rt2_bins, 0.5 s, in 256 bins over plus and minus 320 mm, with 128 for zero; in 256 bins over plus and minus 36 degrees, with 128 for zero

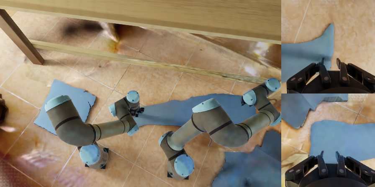R 455 -698 141, -1 0 -100, -2 100 0, 48. L 340 62 30, 0 0 -100, -1 100 0, 48. Camera -116 -36 1471, 39 5 -92, 12 -99 0

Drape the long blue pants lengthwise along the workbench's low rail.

0 128 128 128 128 128 128 116 128 128 126 129 128 128 255
